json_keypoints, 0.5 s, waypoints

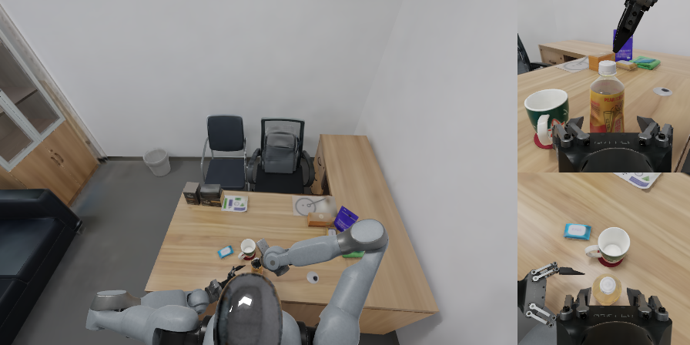R 364 10 215, 35 25 -90, 59 -81 0, 56. L 338 58 109, 60 -72 -34, -77 -64 1, 85. Camera -94 -28 1346, 68 5 -73, 6 -100 -1
{"right": {"points": [322.1, -19.6, 323.5, 341.6, 41.0, 215.0, 386.2, -20.2, 215.2]}, "left": {"points": [266.0, 145.1, 150.2, 297.8, 24.7, 109.7, 378.1, 91.7, 108.9]}}

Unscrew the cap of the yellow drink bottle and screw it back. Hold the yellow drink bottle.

{"right": {"points": [332.3, -11.3, 290.4, 351.5, 48.9, 181.6, 395.9, -12.2, 181.9]}, "left": {"points": [307.0, 98.8, 127.6, 338.9, -21.8, 87.2, 419.9, 46.1, 86.7]}}
